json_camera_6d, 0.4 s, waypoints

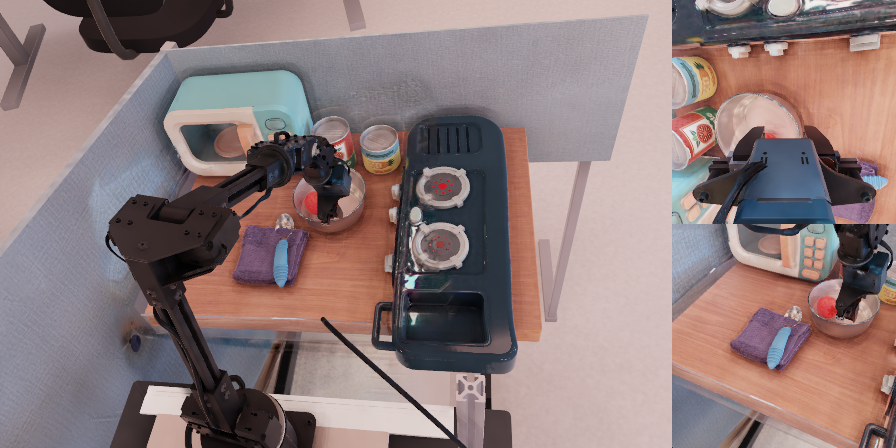R 0 -36 865, 27 34 90, -13 94 -31, 34. Camera 740, -18 -61 -77
{"arm": {"position": [0.000, -0.036, 0.865], "rotation": [0.954, 0.035, -0.297, -0.133, 0.940, -0.315], "gripper": 0.034}}

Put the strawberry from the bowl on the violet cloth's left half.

{"arm": {"position": [-0.032, -0.072, 0.894], "rotation": [0.967, 0.020, -0.254, -0.147, 0.860, -0.489], "gripper": 0.034}}
